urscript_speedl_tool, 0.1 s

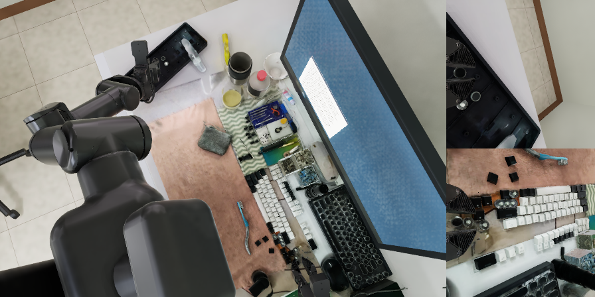R 258 1161 -142, -14 79 60, 97 0 23, 21. L -275 1156 594, -5 71 71, 100 2 6, 14. Camera 1199, 0 98 21, 100 0 0

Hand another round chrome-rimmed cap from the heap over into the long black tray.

speedl(in_tool([0.004, -0.001, 0.000, 0.00, 0.00, 0.00]), a=5) # right
rq_move(202) # right
speedl(in_tool([0.001, 0.007, 0.001, 0.00, 0.00, 0.00]), a=5) # left
rq_move(255) # left
